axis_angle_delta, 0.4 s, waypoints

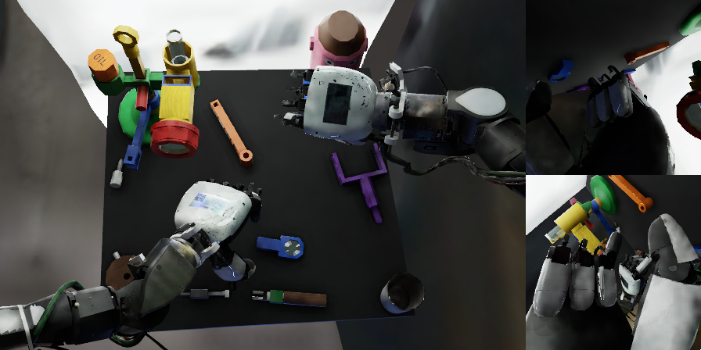R 519 -95 142, -12 33 -94, -19 -93 -30, 42, tips 41 100 63, 44 32 69, 24 70 -1, 38 69 -17, 50 68 -32. L 366 8 51, -12 -64 -76, 98 -18 0, 58, tips 21 -109 79, 21 -23 80, 20 -72 15, 37 -71 4, 53 -69 -8. Camera 150 -3 854, 37 -2 -93, -3 -100 0

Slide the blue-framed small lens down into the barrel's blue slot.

right rotation: -0.44 -0.75 -0.50 0.1; gripper: 4.0; thumb: 0.0 0.0 0.0; index: 0.0 0.0 0.0
left position: 0.7 -0.9 -2.2; rotation: 0.43 0.29 -0.86 0.4; gripper: 3.3; thumb: 0.1 1.0 -0.2; index: 0.1 -1.0 -0.2
